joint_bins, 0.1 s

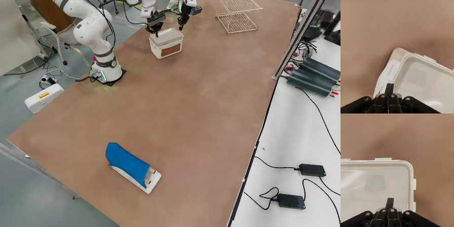R joints 6 -44 68 -159 58 133 58, 157 -170 154, 8 11 -99, -51 -85 -13, 0. L joints -4 26 -58 -125 9 144 -59, 259 -4 149, -17 -24 -95, -7 -96 26, 0. Camera 853 -1156 873, -31 50 -81, 87 50 -2

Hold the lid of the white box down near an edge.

127 129 129 128 129 129 128 0 132 127 126 125 123 131 126 0
